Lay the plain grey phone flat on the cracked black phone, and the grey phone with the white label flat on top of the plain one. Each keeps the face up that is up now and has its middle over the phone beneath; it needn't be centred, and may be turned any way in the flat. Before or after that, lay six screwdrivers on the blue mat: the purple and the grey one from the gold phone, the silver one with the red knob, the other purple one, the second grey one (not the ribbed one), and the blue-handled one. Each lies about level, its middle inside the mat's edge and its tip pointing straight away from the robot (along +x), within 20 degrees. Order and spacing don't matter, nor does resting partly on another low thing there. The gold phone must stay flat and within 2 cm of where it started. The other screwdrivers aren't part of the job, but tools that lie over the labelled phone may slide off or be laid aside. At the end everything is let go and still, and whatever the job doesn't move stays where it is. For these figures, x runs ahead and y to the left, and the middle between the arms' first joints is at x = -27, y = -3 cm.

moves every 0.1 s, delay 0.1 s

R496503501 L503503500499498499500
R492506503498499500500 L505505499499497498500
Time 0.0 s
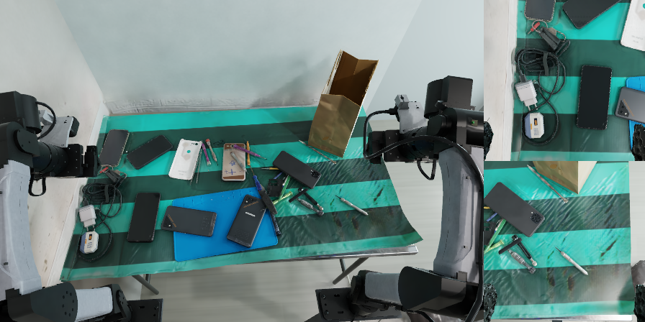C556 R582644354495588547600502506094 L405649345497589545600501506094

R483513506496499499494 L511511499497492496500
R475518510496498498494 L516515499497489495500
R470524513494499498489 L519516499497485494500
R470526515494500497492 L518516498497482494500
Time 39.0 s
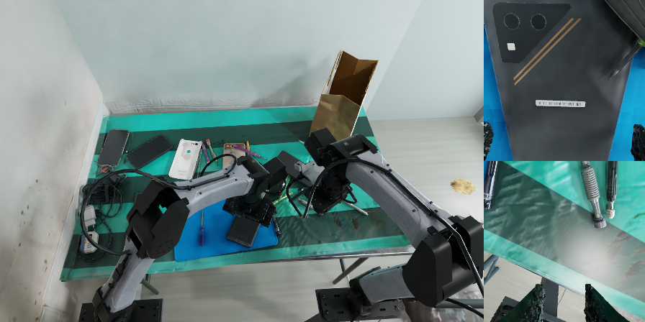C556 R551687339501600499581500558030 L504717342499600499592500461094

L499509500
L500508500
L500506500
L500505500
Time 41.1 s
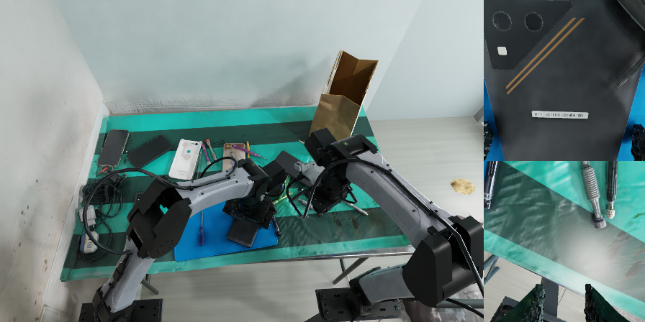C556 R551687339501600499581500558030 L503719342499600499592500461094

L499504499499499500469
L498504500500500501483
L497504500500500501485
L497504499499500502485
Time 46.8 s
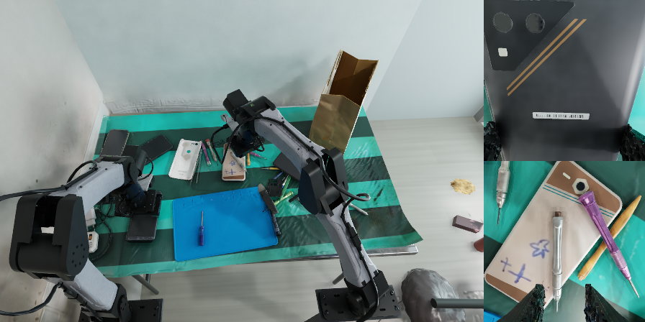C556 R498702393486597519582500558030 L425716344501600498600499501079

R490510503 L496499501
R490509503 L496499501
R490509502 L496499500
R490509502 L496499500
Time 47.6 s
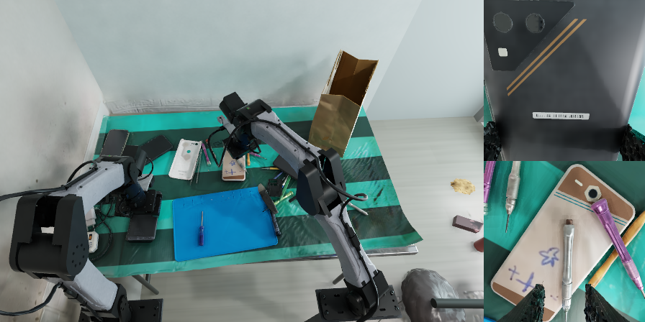C556 R495704393485597520581500558030 L425716344501600498600499501079

R502501502 L496499500
R502499502 L496499500
R502499501 L496499500
R502499501 L496499500
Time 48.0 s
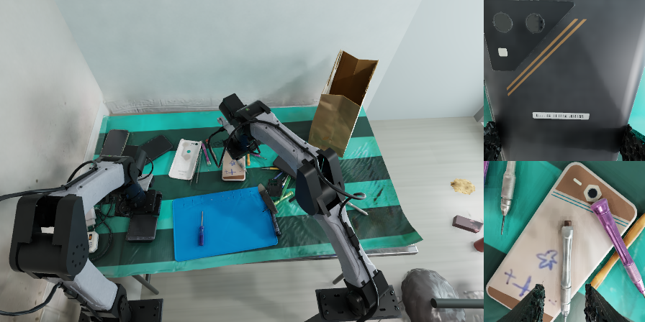C556 R495705394486597520581500558030 L425716344501600498600499501079

L496499500
L496499500500501501516
L496498500500501501516
R501501500 L495494500500501501513
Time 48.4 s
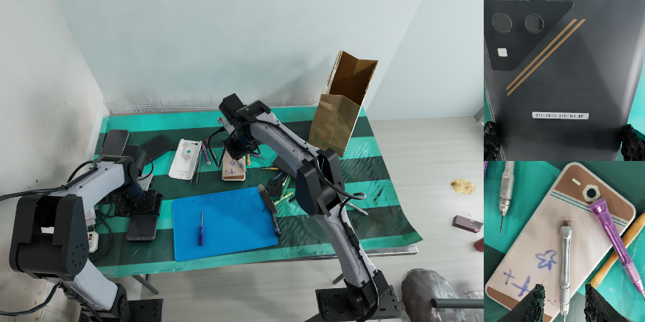C556 R495705394486597520581500558030 L426716344502600498600498501087

R501503501 L495490500
R500508501 L495478500
R500513502 L495466500
R501519502500501500500 L496452503501500501489
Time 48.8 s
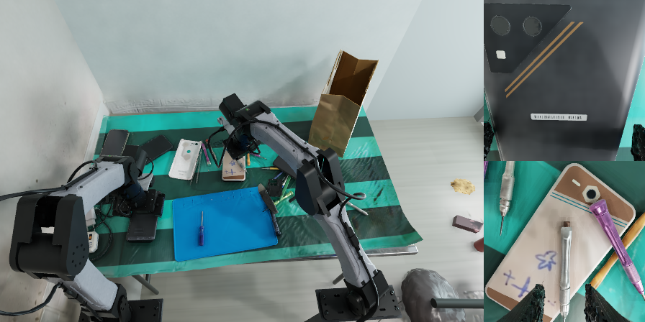C556 R495705394486597521581500558030 L426715344502600498600498501093

R501522502 L498442507502498501488
R500518502 L498446505502497500493
R499512503 L501450503501494501470
R499509503 L502456502500491501471
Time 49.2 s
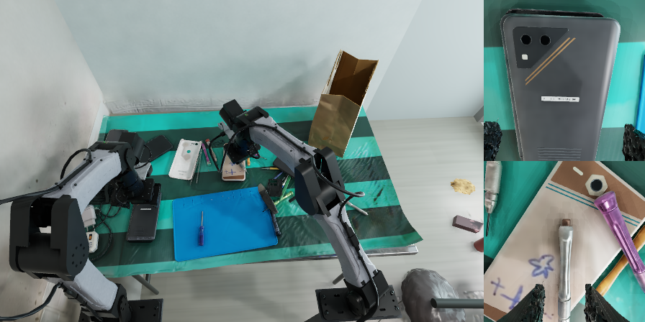C556 R495711394487597520582499558030 L426706347501600498600499502075

R500509502 L503459504501490501485
R500507502 L503467502501492500500
R500506501 L503474500499492500478
R500506501 L503478500498493501478
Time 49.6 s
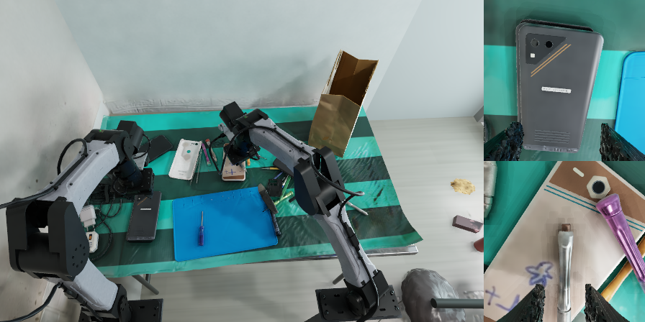C556 R495713394486597520582499558030 L427698350501600500599499510048

R501507500 L503477503499494501488
R501505500 L503477503500494500500
R501505500 L501478502501495500500
R501506499 L501478502501495500490
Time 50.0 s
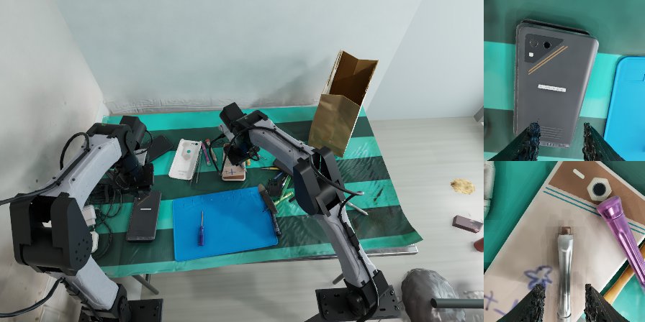C556 R495714394486597521582499558030 L428696351501600498599499516031

R501506500 L502478502501495500490
R501506499 L502478502501496500494
R501505499 L502481500501497500500
R501505499 L501483498
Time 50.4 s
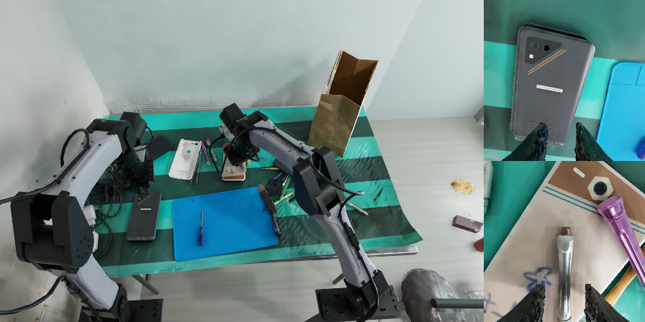C556 R495715394486597521582499558030 L428694353501600499598499520021

R501504499 L500484498
R501503499 L499484498
R501503500 L499484499
L499486499
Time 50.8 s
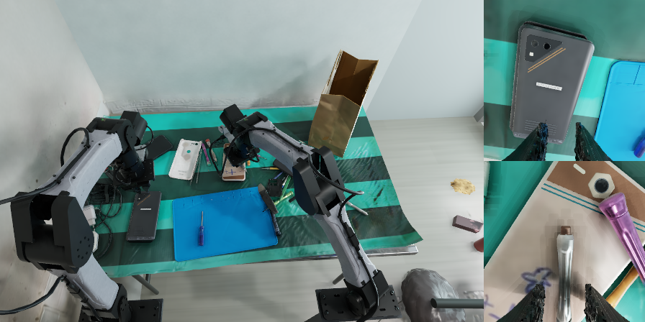C556 R495715394486597521582499558030 L429693353501600498598499521021

L499490498
L500494497
L500496498
L500496500
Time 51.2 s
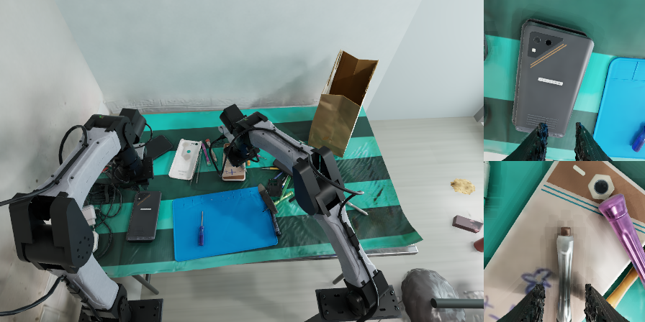C556 R495715394486597521582499557030 L428691352501600498598500521021

L500496501
L500496501
L500496501
L500496501
L500497501
hold
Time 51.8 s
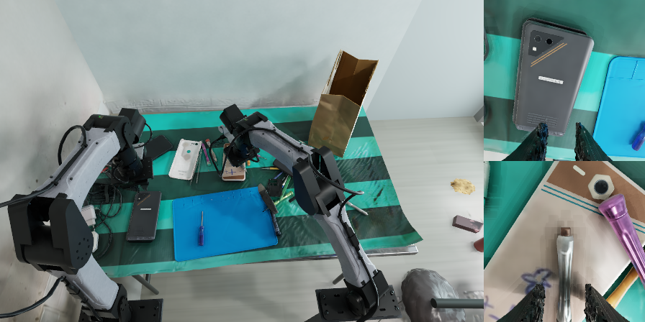C556 R495715394486597521582499557030 L428690352501600498598500521021

hold
hold
hold
R501501499500500500470
R501501499500500500470
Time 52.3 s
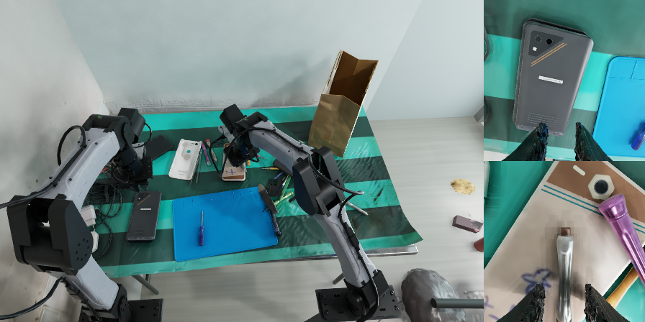C556 R494715394485597521582500557021 L428690352501600499598499521021

R502501498499500499489
R503501498499500499493
R503501498499500499493
R503501498499500499493
R502495497
R502488497
R502473497
R502459498
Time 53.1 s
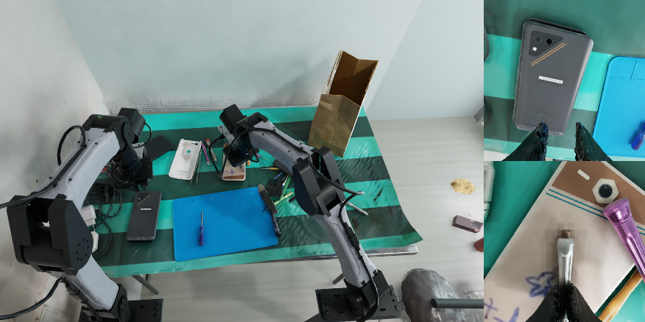C556 R494715394485597521582500558008 L428690352501600499598499521021

R500450497501497499493
R500449494502494499493
R502461483500487496493
R503467476499480494493
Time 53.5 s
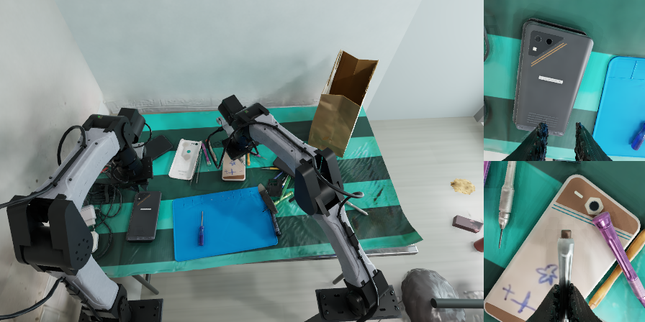C556 R493707395485596522581500559008 L428690352501600499598499521021

R500466473500474493493
R495463471501470494493
R493461469501468495493
R493459468501468496493
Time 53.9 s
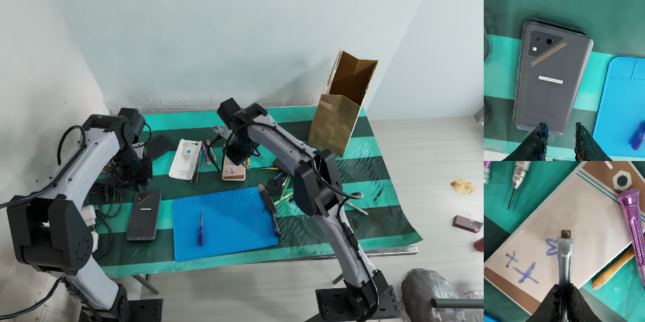C556 R495708389490598515567496574008 L428690352501600499598499521021

R495458468501467497493
R496458467501467498493
R496461466501467498493
R495464466500467498493
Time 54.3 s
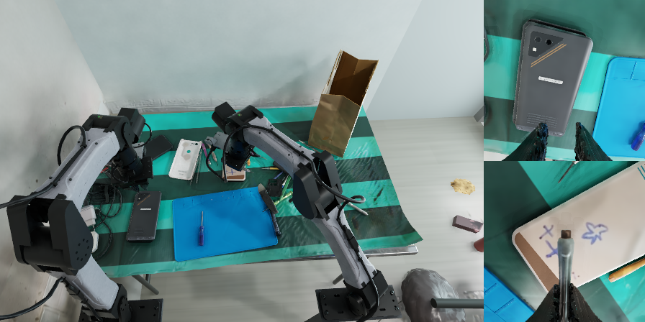C556 R494706383492599511544494590008 L428690352501600499598499521021

R494466466500467499493
R495466465499467499493
R496466464499467500493
R495465465499466501493
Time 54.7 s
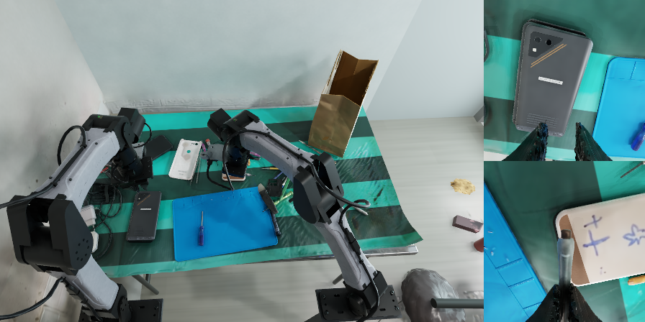C556 R493706375495600507516494598008 L428690352501600499598499521021

R494465464498466502493
R493466464497466502493
R493467463497466502493
R495468461496466502493
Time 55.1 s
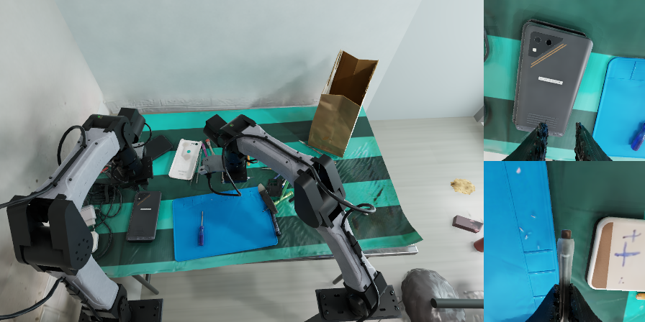C556 R492705369497600504487496599008 L428690352501600499598499521021

R496468461496467503493
R495467461495467504493
R495467461495467504493
R495468461495467504493
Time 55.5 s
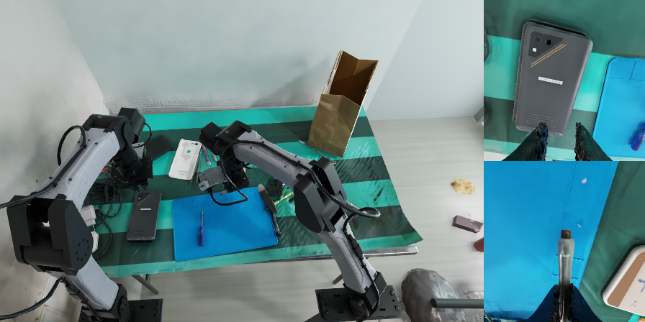C556 R491705361498600500459499591008 L428690352501600499598499521021

R496469460494466504493
R497469459494466505493
R497470460493467505493
R498470459493467505493
